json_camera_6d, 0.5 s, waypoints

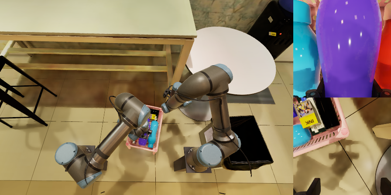R 229 70 1395, -2 48 87, 52 -74 42, 88. L -21 346 1466, -2 48 88, -98 -19 8, 64. Camera 1691, 2 -48 -88
{"right": {"position": [0.229, 0.070, 1.395], "rotation": [-0.851, -0.467, 0.238, 0.524, -0.740, 0.422], "gripper": 0.088}, "left": {"position": [-0.021, 0.346, 1.466], "rotation": [-0.202, 0.859, -0.471, -0.979, -0.186, 0.081], "gripper": 0.064}}

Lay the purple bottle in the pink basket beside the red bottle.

{"right": {"position": [0.229, 0.070, 1.395], "rotation": [-0.851, -0.468, 0.238, 0.524, -0.740, 0.422], "gripper": 0.088}, "left": {"position": [-0.021, 0.357, 1.486], "rotation": [-0.203, 0.859, -0.471, -0.979, -0.186, 0.081], "gripper": 0.077}}
